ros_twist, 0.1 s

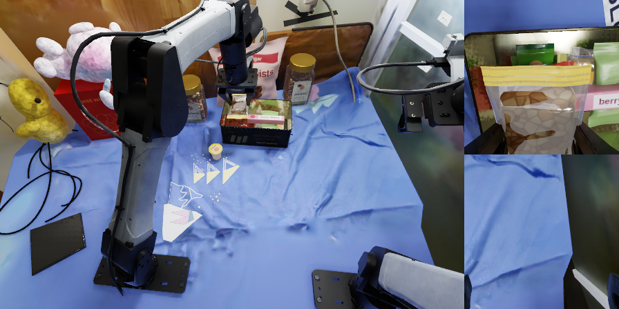R 236 -310 237, 38 -13 -92, -6 -99 11, 98. L 431 50 119, 11 -6 -99, -7 -100 5, 47. Camera -76 -2 542, 60 10 -79, 10 -99 -5

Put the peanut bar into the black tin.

right_twist: {linear: {x: 0.000, y: 0.000, z: 0.000}, angular: {x: 0.00, y: 0.00, z: 0.00}}
right_gripper: {position: 0.098}
left_twist: {linear: {x: 0.004, y: -0.003, z: -0.030}, angular: {x: -0.05, y: -0.03, z: 0.05}}
left_gripper: {position: 0.003}
